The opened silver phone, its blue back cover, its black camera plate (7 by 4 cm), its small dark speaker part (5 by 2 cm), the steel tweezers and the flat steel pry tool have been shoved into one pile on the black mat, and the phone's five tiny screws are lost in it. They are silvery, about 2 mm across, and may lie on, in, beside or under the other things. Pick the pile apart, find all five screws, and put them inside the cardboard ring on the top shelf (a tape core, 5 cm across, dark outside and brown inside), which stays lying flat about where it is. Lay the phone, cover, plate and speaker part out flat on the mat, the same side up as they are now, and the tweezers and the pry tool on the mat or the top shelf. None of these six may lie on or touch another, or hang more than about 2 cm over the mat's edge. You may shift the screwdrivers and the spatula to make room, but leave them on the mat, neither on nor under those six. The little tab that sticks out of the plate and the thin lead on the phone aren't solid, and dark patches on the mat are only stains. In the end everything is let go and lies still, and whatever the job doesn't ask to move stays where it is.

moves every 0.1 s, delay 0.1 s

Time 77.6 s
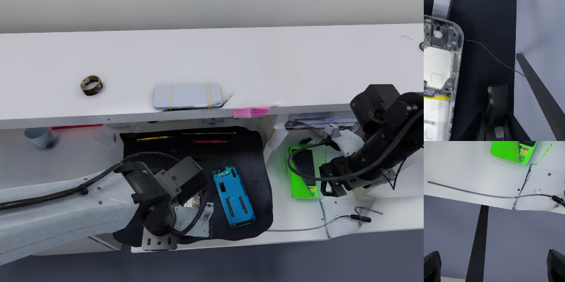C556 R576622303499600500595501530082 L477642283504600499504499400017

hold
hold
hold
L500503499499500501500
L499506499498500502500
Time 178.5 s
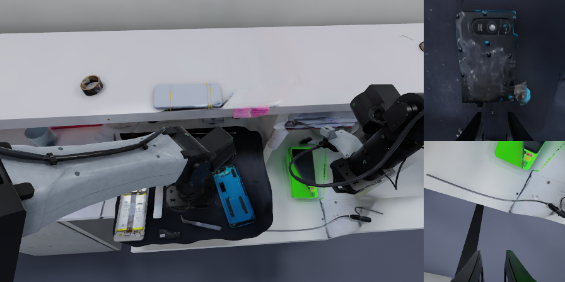C556 R576622304499600501591501542019 L490641295504600504599496510019

L500503497498500501492
L500505496497500501492
L499506494496500501500
L498507494496500501500
L497507495497500502500
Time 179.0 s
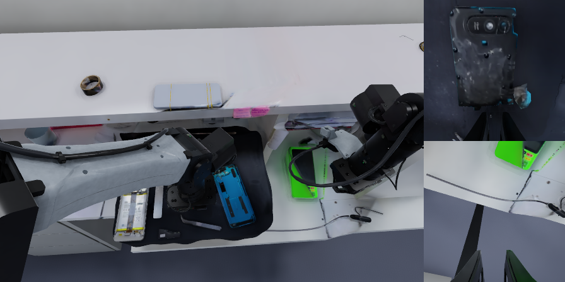C556 R576622304499600501591501542019 L491643295503600502599496510012

L497506496498500502500
L496506496498500502500
L496507496498500502500
L496506496498500502500
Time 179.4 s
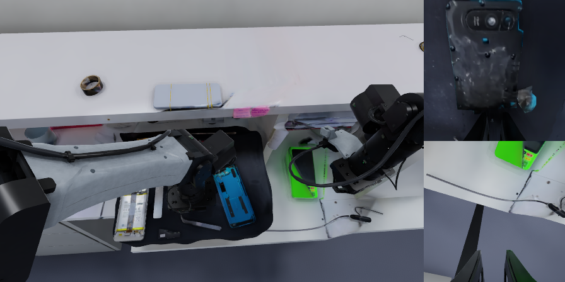C556 R576622304499600501591501542019 L490645294502600500599498510012

L495508495497500503500
L500500500500500500500
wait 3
L499500499500500500495
L499500499500500500495
L499501499500500500495
L499501499499500500495
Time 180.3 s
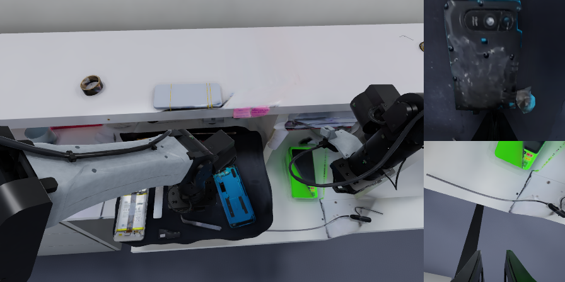C556 R576622304499600501591501542019 L491645294503600500599497510003

L498501498
L498501498
L498501499
L498501499
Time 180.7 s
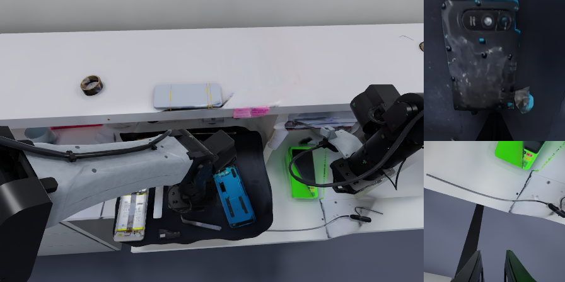C556 R576622304499600501591501542019 L491645294503600500599497510001

L500491501502500499508
L503481504504500496500
L504473505506500495500
L505466506507500493500
L505469506507500494500
L503478503505500496500
L501487502503500498500
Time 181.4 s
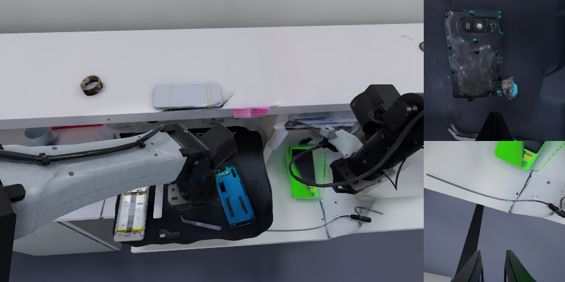C556 R576622304499600501591501542019 L492639296507600504599492510001

L500489501
L500489501
L500489501
L500490501
L500493500
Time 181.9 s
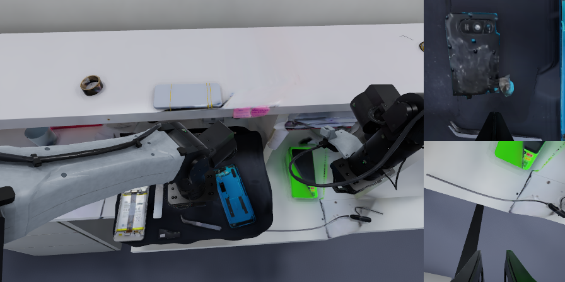C556 R576622304499600501591501542019 L493638296509599505599491510001

L499497499
hold
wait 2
L479482504503503502500
L459463508506506503500
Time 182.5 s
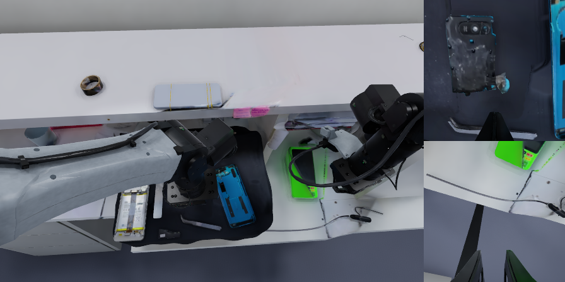C556 R576622304499600501591501542019 L493636296510599506599490510001

L445447515510509503500
L438443523513511504500
L436448525512512506500
L435453525511514508500
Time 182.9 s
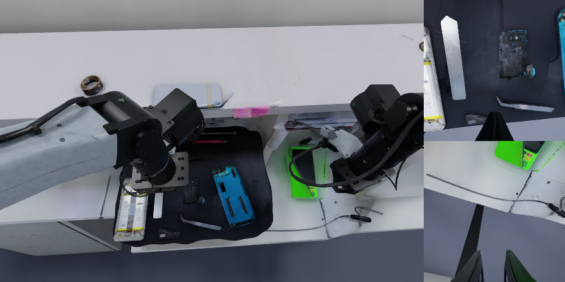C556 R576622304499600501591501542019 L477618299510598514599489503001

L435453531511514508500
L436446539512515507500
L438441545514516506500
L438441547514517506500
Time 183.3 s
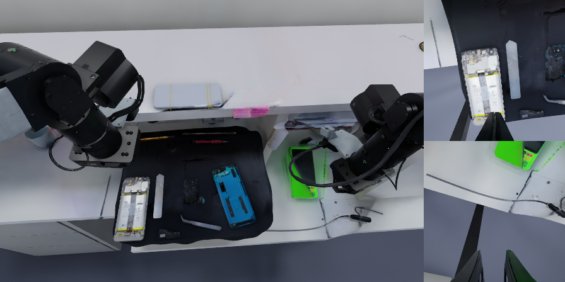C556 R576622304499600501591501542019 L454603306506598521600496494001

L446451552513517507500
L455461558513518507500
L469480567510518507500
L476495571507517507500
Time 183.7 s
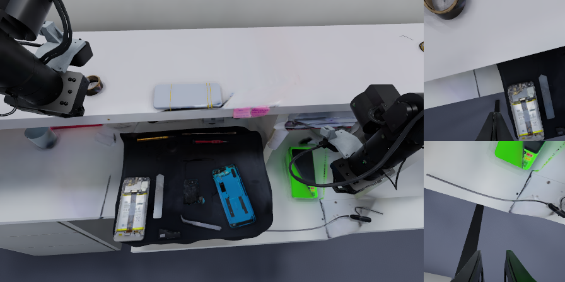C556 R576622304499600501591501542019 L436585323504593537599503483001

L483501576506516506500
L485500579508515505500
L490510557504511504500
L494523533498508502500
